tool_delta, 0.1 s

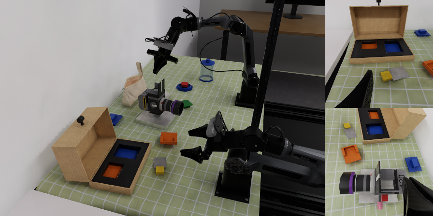R -30 511 1158, -40 72 -57, -88 -14 45, 0. L 86 599 769, -92 23 32, 32 -4 95, 100. Camera 745, 0 52 86, 100 0 0

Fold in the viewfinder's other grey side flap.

R468492500506498502500 L500500500
